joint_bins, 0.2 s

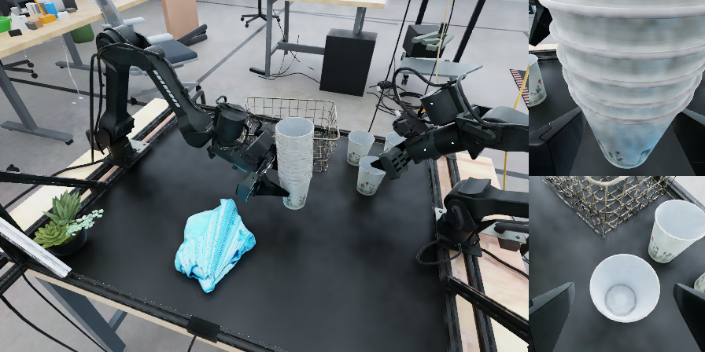R joints -27 29 25 -41 2 1, 101 -277 129, 36 62 -70, 87 -50 0, 79. L joints -6 115 57 41 0 0, -58 -78 122, -11 -95 -30, -99 11 0, 65. Camera -550 -184 593, 70 24 -67, 32 -95 0

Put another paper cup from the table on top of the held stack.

125 128 128 127 126 127 255 128 128 128 128 128 128 195
